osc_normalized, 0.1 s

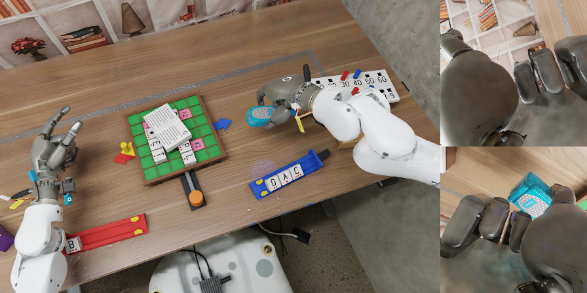R 512 -244 129, 0 1 -100, -97 23 0, 47, tips -67 -136 232, -64 -195 233, -30 -138 133, -6 -138 135, 8 -150 123. L 646 203 150, 39 -92 9, 82 31 -48, 94, tips -80 113 220, -84 227 218, -35 150 122, -17 156 123, 5 158 114. Camera 173 11 783, 41 -15 -90, -35 -94 0

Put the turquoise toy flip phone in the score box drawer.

[-0.024, -0.100, 0.002, -0.001, 0.000, -0.048, 0.12, 0.000, 0.000, 0.000, 0.000, 0.000, 0.000, 0.000, 0.000, 0.000, 0.000, 0.000, 0.000, 0.000, 0.000, 0.000, 0.000, 0.000, 0.000, 0.000, 0.000, 0.000, -1.00, 0.000, 0.000, 0.000, 0.000, 0.000, 0.000, 0.000, 0.000, 0.000, 0.000, 0.000, 0.000, 0.000, 0.000, 0.000]
